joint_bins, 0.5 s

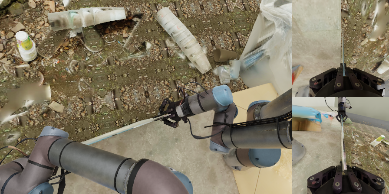R joints -34 -101 -154 28 109 149, 274 137 255, 8 71 -70, 99 4 15, 6. L joints 142 -74 111 -108 -115 147, 260 552 254, 15 -50 -85, 99 4 15, 6. Camera 160 386 1232, 21 -23 -95, -33 -93 15

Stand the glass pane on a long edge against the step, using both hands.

128 116 127 141 128 128 0 128 132 130 122 128 128 0
